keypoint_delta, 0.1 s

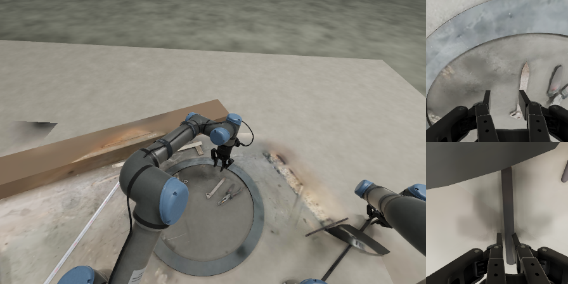R 826 962 347, 0 100 0, -56 0 83, 14. L 61 896 606, -19 95 -25, 79 0 -61, 41. Camera 977, 2 75 66, 100 -3 0

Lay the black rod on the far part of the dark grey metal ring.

R501499499493499512508499490 L500500500496500503503500497
